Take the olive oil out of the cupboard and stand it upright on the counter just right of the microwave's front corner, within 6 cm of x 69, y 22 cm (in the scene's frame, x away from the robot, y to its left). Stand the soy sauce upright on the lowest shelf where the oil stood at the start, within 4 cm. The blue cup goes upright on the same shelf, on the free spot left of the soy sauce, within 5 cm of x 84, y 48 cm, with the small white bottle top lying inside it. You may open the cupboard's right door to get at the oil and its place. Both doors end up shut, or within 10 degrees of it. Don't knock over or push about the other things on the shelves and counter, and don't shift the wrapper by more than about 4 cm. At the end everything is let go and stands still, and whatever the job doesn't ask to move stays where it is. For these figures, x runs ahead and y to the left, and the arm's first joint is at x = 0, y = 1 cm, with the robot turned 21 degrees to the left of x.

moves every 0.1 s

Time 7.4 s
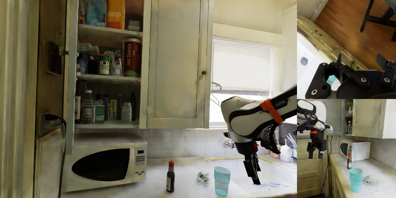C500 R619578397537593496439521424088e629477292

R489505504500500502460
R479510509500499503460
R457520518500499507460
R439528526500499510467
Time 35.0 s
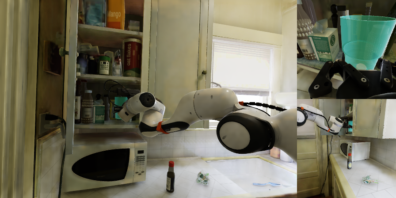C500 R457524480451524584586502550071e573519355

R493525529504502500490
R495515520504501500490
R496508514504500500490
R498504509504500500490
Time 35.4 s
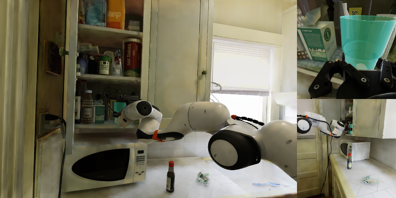C500 R455531485452522585587502549071e571530359

R500507506
R501507504
R501507504
R501507503
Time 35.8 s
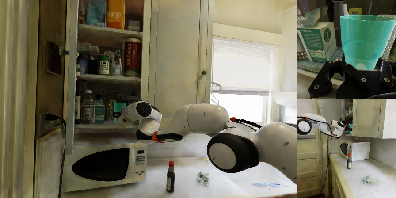C500 R455531486452521585587502549071e570532360

R501507503
R501507503501500498517
R501507503501500498517
R501507503501500498517
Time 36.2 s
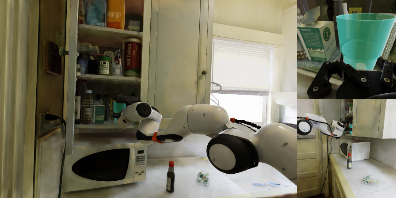C500 R455532486452522585587501549082e570533360

R501504502501500499510
R501496501
R500491499
R500491499
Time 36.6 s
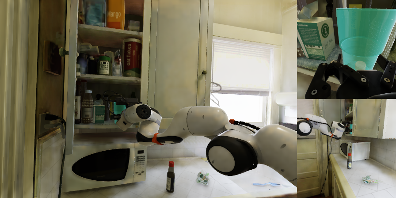C500 R455533487452521585587500549088e570534360

R500494499
R500498499
hold
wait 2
R502500496
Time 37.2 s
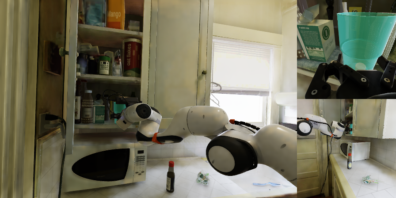C500 R455532486452521585587500549088e570534360

R504499492
R506498487
R508497482
R511496477
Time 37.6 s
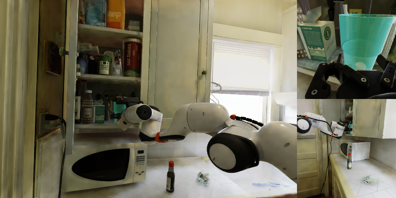C500 R456531484452518586587499549088e570529358

R514496473497500499500
R514498471496501500500
R514500470495501501500
R511502460492502504500
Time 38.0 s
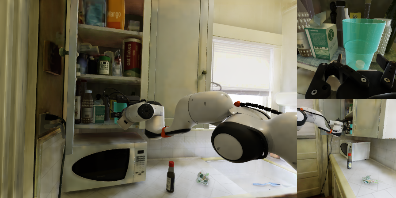C500 R458529479452517586587500549088e571519351

R509504451490503508500
R505505435487505513500
R504505422484506518500
R503505413482508522500
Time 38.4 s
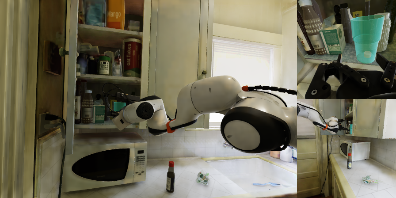C500 R456528463451519585587517546088e571507339

R505506408480511524500
R506508405479512526500
R506509403479512526500
R507510403479511527500
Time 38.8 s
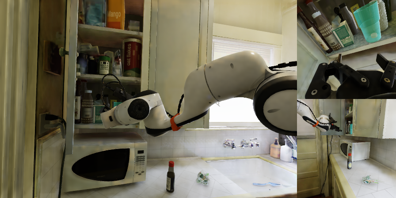C500 R453528438454522586582549532088e576495324

R506509402480511527500
R506508403480511527500
R505506403481511528500
R505505404482511528500
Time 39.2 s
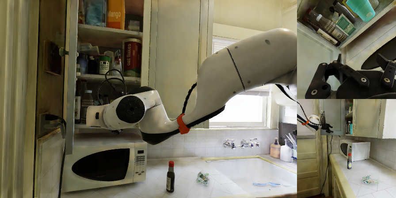C500 R451529411455525586565575512088e584487314

R505505406482512528500
R505505409483512529500
R505506412484512529500
R506507419486513530460
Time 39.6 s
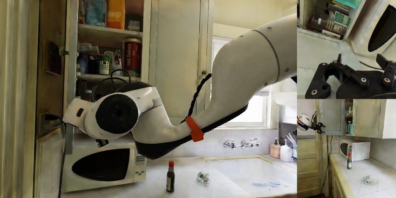C500 R449529384456525586538592493087e590483308

R506508425488515530460
R498509435490516532460
R489510441492516533460
R472513451493515533460
